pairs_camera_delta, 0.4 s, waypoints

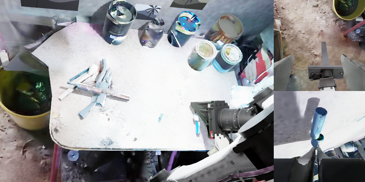R 171 46 816, -66 6 75, -75 2 -66, 3. L -398 -102 369, -31 -8 95, 95 1 31, 87. Camera 711, 28 -39 -88

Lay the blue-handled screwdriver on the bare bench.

R: position x=+2 y=+2 z=+2 rotation rx=-0.7 ry=+0.0 rz=+1.4 grip=-3 | L: position x=+0 y=+0 z=+0 rotation rx=+0.1 ry=+0.0 rz=+0.0
